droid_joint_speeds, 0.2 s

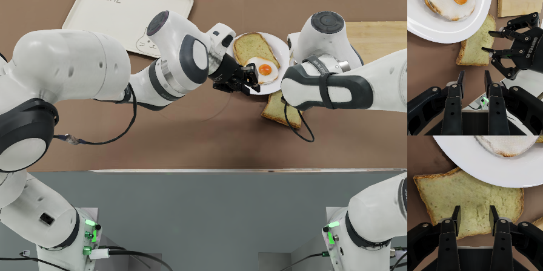R joints 19 -16 6 -157 3 145 -31, 356 -232 41, 3 3 -100, 81 -58 1, 40. L joints -36 3 -21 -132 -67 153 9, 335 -108 118, -5 -67 -74, -6 -74 67, 31. Camera -211 16 1063, 40 1 -92, 0 -100 -1

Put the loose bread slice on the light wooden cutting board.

[0.00, 0.01, 0.00, 0.00, 0.00, 0.02, 0.00, 0.54, 0.00, 0.00, 0.00, 0.00, 0.00, 0.00, 0.00, 0.66]
